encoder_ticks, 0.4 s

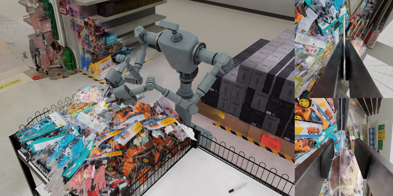R joints 166 -106 -97 -95 -7 83 -78, 670 -98 505, 86 18 -49, 51 -14 85, 36. L joints -160 -99 128 -89 -30 62 -104, 692 -49 494, 50 -74 -45, 52 -15 84, 1. Camera 1531 1061 1458, -61 -56 -56, -67 74 0
3932,842,944,965,1965,2989,1162,36,230,918,3507,1034,1711,2757,870,1

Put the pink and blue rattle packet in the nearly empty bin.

3931,838,943,932,1961,3023,1159,36,229,918,3506,1030,1711,2757,868,0
